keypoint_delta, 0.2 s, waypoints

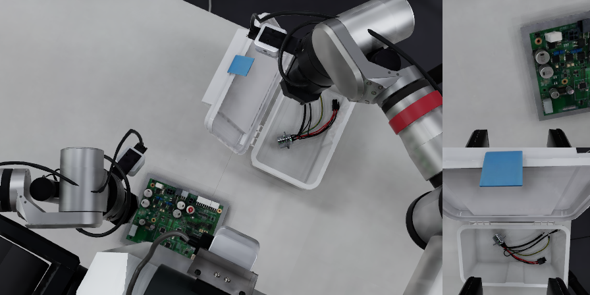R 137 891 266, -19 98 5, 44 4 90, 52. L -213 1041 59, 0 100 0, 84 0 -54, 46. Camera 1166, 0 99 16, 100 0 0

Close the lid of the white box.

R432496514529509500532498509 L500500500504500497496500502
